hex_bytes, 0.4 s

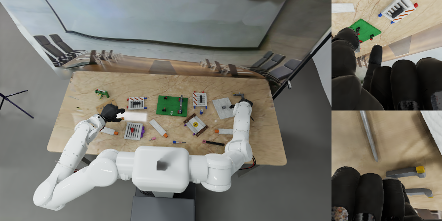R 527 1287 691, -29 93 22, -83 -13 -55, 95, tips -39 -88 196, -31 -211 195, -3 -130 114, 11 -124 105, 25 -126 96. L -278 1069 530, 45 89 5, 22 -17 96, 30, tips -19 136 202, -15 166 189, -25 138 99, -4 131 97, 12 130 94. Camera 1308, -1 88 47, 100 1 0

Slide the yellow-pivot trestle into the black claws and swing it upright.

82D7F08877FF7FE800000800800800800800800800800800800800800800800800800800800800800800B95800800800800800800800800800800800800800800800
